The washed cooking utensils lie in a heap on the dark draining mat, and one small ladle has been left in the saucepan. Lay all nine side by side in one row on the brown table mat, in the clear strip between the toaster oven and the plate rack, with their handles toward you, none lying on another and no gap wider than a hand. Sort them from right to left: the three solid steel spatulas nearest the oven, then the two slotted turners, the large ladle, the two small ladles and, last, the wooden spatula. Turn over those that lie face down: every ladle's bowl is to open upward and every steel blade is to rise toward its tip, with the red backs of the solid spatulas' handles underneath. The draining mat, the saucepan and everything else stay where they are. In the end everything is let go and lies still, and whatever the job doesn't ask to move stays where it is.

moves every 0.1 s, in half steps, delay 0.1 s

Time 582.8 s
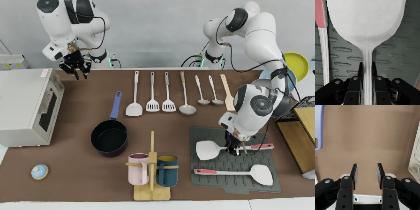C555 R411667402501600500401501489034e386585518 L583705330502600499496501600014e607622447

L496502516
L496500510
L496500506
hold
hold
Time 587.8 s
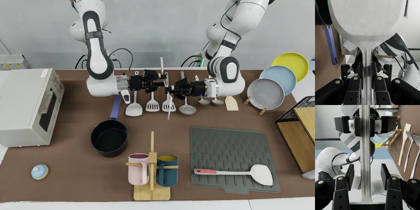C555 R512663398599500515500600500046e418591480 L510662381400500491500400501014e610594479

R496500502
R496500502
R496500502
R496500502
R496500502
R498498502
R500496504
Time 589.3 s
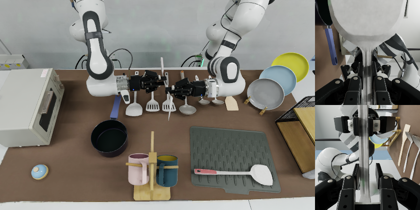C555 R512663398599500514500600500023e418591480 L510662381400500491500400502014e610594479

R498502502500500502485
R498502502500500502485
R498502502500500502485
hold
hold
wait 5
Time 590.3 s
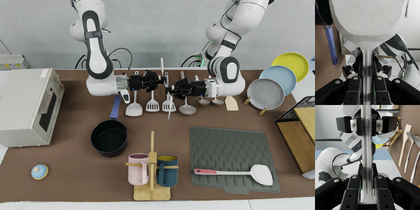C555 R512662398599499514501600500016e418591480 L510662381400500491500400502014e610594479

hold
hold
hold
L500500500502500500528
L500500500502500500528
L500500500502500500528
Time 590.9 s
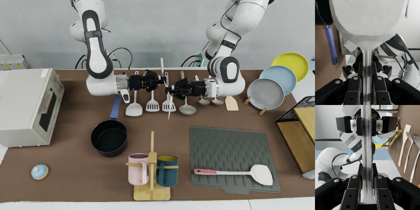C555 R512663398599500514500600499016e418591480 L510662381400500491500400501019e610594479

R502496500 L500502500500500500519
R504488498 L500502498500500500505
R504488498
R504488498
R504488498
R504488498
R504488498
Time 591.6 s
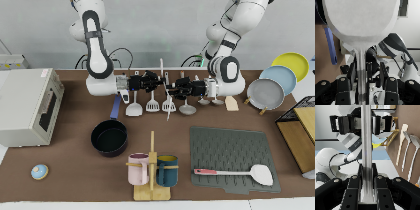C555 R511664398599502514498600499016e418591480 L510662381400500492500400501042e610594479

R502490496
R502494496
R500496496
R500498496
L524504501
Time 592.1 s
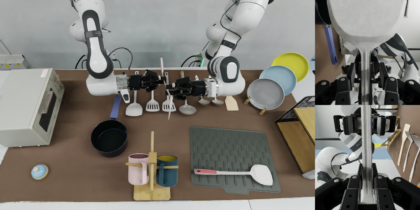C555 R512663398599501514500600499016e418591480 L510662381400500492500400501042e610594479

L546504503
R498502500 L584508498504496496500
R494504502502500502490 L616512499508494492500
R470510511500500514490 L630524483516484480500
R446516519499502526490 L631534469527476469500
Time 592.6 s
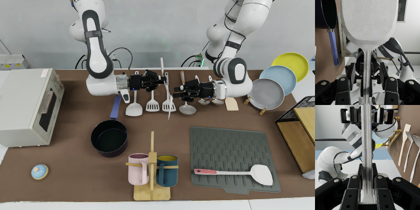C555 R512662398599500514500600500016e417590481 L521663377401500487500400498042e611593481

R399526538495502550490 L619544449537464457500
R363526555492504566490 L612554431545456449500
R332520570490506576490 L608556419549452445500
R318514582490508578490 L606554408551450443500
R314516588488508578490 L606550398549448445500
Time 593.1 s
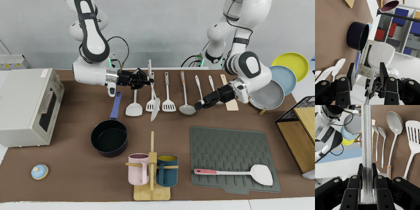C555 R493670402591538514462592499016e403586492 L545673363412532465479408468042e609590486

R316524590486508580490 L607548390549446449500
R318532586484506582490 L597546392545450455500
R375524559487506558490 L568538412533464471500
R375528553487506558490 L560544411531466475500
R415526532489502540490 L548544427522476481500
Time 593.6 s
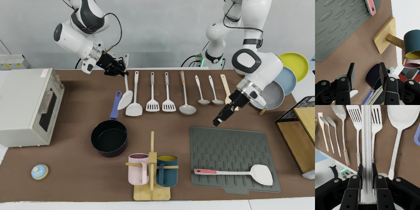C555 R461674416563577509423563498016e382585517 L565680347442569456469432434042e608592483

R389534537489502554490 L554548419527470477500
R417524528491500540490 L544540431522476481500
R387526541491502554490 L556544417529470473500
R415516534493500540490 L542536433523478479500
R399526542493500546490 L560544415533468471500
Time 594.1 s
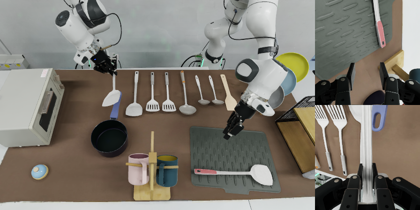C555 R444679421538592505408538497016e382587527 L576687336463584460475449418042e610597473

R385536545491500552490 L578556402539460463500
R385558545491500554490 L595568386543456459500
R395572544491500550490 L595574374539460461500
R429556532493500534490 L568566396527472473500
R454568519491498522490 L562576399516484480500
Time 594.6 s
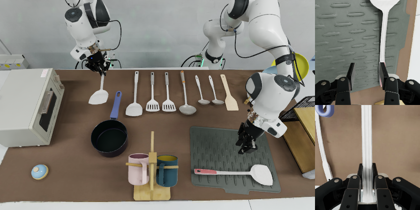C555 R426690430507600504400507499016e386588535 L593695321492597478492477403042e608613455

R468582505490498516490 L564582405510492486500
R478606499492496512490 L560570421506496488500
R484624498494496510490 L550556433502498490500
R498622494496494508490 L529536455500502492500
R508614490498494508490 L515518474500504492500
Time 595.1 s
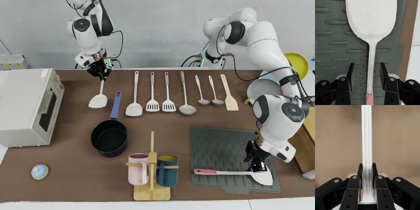C555 R424704432504600501400504500016e388588534 L601706309496598482497481402042e608631442

R528584487500494508490 L506506486502504492500
R548556487500494506490 L504500494502506490500
R568534490500494504490 L504502496502506490500
R584518490 L504506498502506490500
R580512488 L504510498502504494500
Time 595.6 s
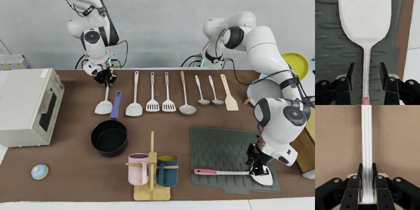C555 R429717432501600501400501500016e393584522 L602707307497598482496481402042e607635440

R572514486 L502510496
R550520485 L504506496
R532524487 L504502498
R518522486
R514516488 L500496502
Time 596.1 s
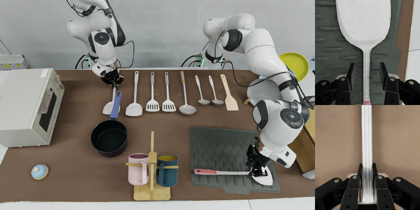C555 R438719432501600501400501499016e396584517 L603708306499598482494482402042e607638439

R514510488 L500496502
R514506488 L500498504
R514506488
R514506488
R512506490
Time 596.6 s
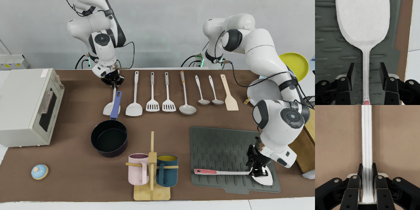C555 R439720432501600500400501499016e397583516 L603708306499598482494482402042e607638439

R510506494
R506504496
hold
hold
hold
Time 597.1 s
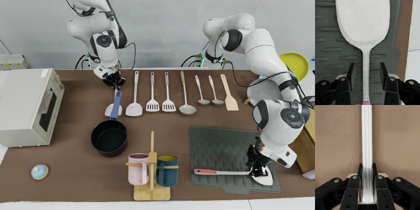C555 R440721430501600501400501498016e398583513 L603708306499598482494482402042e607638439

R496498502
R496498502
R496498502
R496498502
R496498502
R496498502
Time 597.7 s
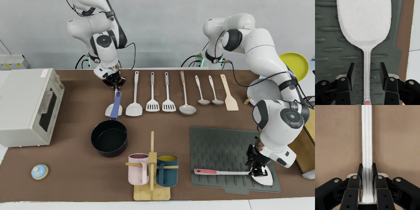C555 R440721430501600501400501497016e398583513 L603708307499598483494483402042e607638439

R496498502
R496498502
R496498502
R496498502
R496500502
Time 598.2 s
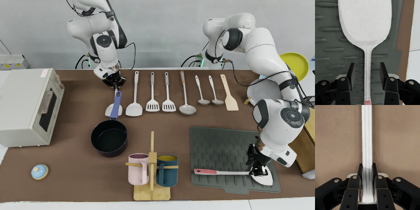C555 R440721430501600501400501497016e398583513 L603708307499598483494483402042e607637439

R496500504
R496498502
R496498502500502500522 L498512496
R496498502500502500522 L498524494
R496496504500502500522 L498542490
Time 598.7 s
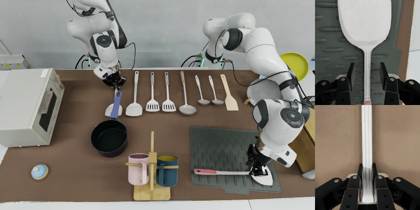C555 R440721430501600501400501497021e398583513 L603708307499598482494482402042e607637439

R498494504500500500512 L498558486
R498462504 L498560484
R498430504 L498556482
R498398502 L498540482
R500378498 L500526484
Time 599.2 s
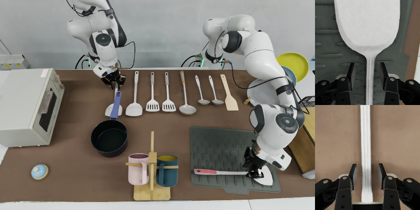C555 R440715431501600502400501497038e396584518 L603717307498599483494483402042e607640438

R500394496 L500514484
R500418496 L500506484
R500454498 L500506484
R500480496 L500506484
R500494496 L500506484
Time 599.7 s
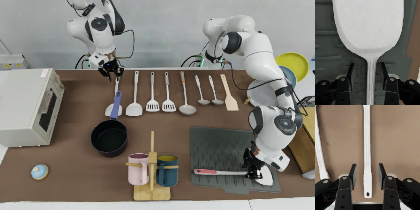C555 R440701431502600500400502497038e390586529 L603718307498599483494483402042e607641437

R500498494 L500506484
R500498494 L500504484
R500498494 L500500484
R500498494 L498494488
R500498494 L498494494
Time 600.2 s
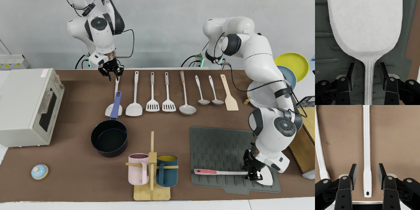C555 R440701432502600500400502497038e390586529 L603719305498598482495482402042e607643437

R502500494 L498494500
R502502494 L500494502
R502504496 L500496504
R500506496 L502496504
R500506498 L502498504
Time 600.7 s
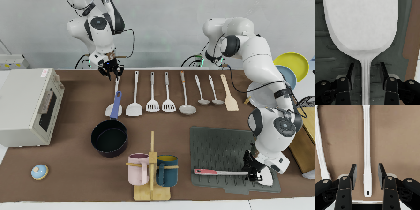C555 R440700431501600500400501497038e390586529 L602719304499598482494482402042e606645436

R500504498
hold
hold
hold
hold
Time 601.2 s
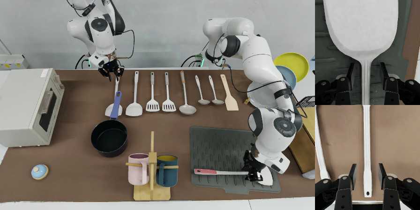C555 R440701431501600501400501497038e391586528 L603719304499598482495482402042e606645436

hold
R508484490498500492500 L500498504500502500460
R518470482498500482500 L500498504500502500460
R547432461501498458500 L500498504500502500460
R569398444504498434500 L500498504500502500474
R588374430504496418500 L500498502500500500485
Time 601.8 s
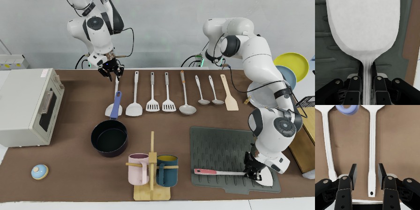C555 R445694426516599501401516496038e389586526 L603719305499598482494482402014e606644436

R598362426504494410500 L500498502500500500485
R606372428506494408500 L500498500500500500485
R610384427510492408500
R608408423512492410500 L500494498
R606424416512492412500 L500490498
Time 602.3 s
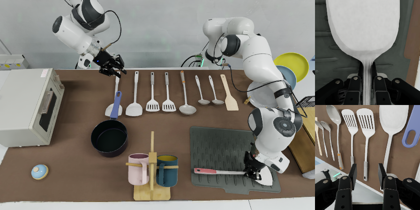C555 R460670413565576503425566494038e383585519 L603719305499598483494483402014e606643437

R594444420510492424500 L500462508
R582458426510494436500 L500434518
R563472443507496454500 L499424538
R549480459505496468500 L501424554
R533486477504498480500 L501448548
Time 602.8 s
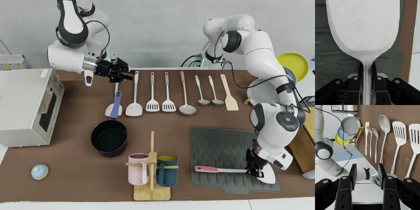C555 R475660400592538510463593495038e391584501 L603710307500598482493482402014e606637439

R520488490502500488500 L501474536
R512488498502500492500 L500494520
R508486502502500492500 L498506506
R508488504504502492500 L496508498
R508490504504502494500 L494506494
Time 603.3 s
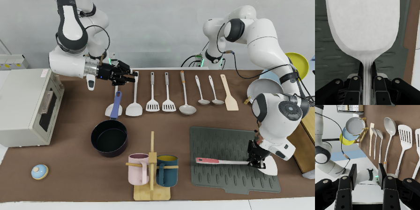C555 R477660398593535511465594495038e394584497 L603706313500599483493483402014e607628443

R506494504 L494500492
R506496506 L494498494
R502498504 L496498494
R500498504 L496498494
R498500504 L498498496
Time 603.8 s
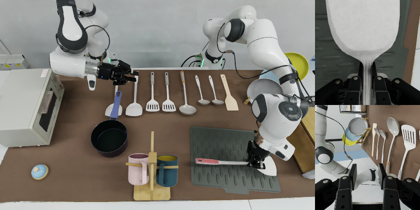C555 R478659398594533511467594496038e394584496 L603706312499598483494483402014e607628443

R498500504 L498498496
R498500504 L498498496
R500500504 L498498496
L498500496
L498500496
hold
R500496502
R500496502 L500504498
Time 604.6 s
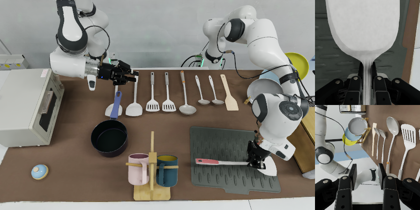C555 R478659399594533511467594497038e394584496 L603706312499598482494482402014e607628443

R500496502 L500504498
R500496502 L500504500
hold
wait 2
R502502500500500498509 L488492512496506504490
R504504500500500496509 L473486521490510510490
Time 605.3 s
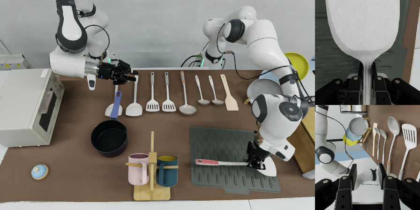C555 R478658399594533511468595497038e393584497 L602706312498598482494482402014e608627444

R510506498500500492509 L441470547477524521490
R510506498500498492500 L449470557480524518490
R514510496498498490500 L432456592473532523490
R518516490496498488500 L411442620465540529490
R522522487496498486500 L389434641455550537490
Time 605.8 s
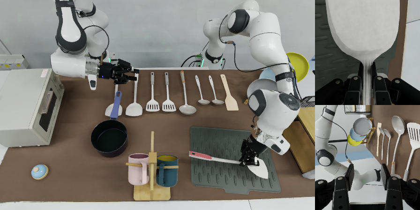C555 R479657400596527510473596499047e394584497 L591701312480593469487466407014e610619450

R524530485498496486500 L388438659453550535490
R518532482498496490500 L433464640466536519490
R518534480496496490500 L443476633468532513490
R513530478496498494500 L468492601478522505490
R517526478496498492500 L450486599472528511490
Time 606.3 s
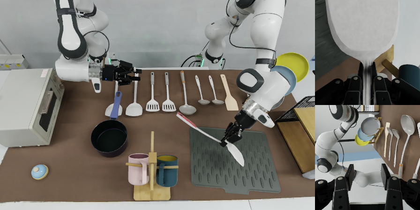C555 R483658400598518511482598500047e397584494 L569688329446572456478438425014e617603466

R513524478496498496500 L462496583476522507490
R517524478496498492500 L444486595470528513490
R513524478496498494500 L462498581478520507490
R517526478496498492500 L438488599470528515490
R519530478496498490500 L417480616463536523490
